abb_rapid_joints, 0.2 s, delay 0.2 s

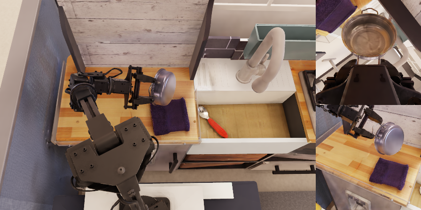R joints 28 12 26 -60 91 -9, 280 -12 292, 12 -92 -38, 81 -13 57, 35. Camera 0 -3 838, 40 -5 -91, -2 -100 5
MoveAbsJ [27.9,11.7,26.4,-59.9,91.0,-9.1], vmax, fine, tool0;
g_MoveTo 35.3;

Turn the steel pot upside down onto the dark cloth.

MoveAbsJ [25.9,13.6,29.4,-64.8,93.9,-22.8], vmax, fine, tool0;
g_MoveTo 0.0;
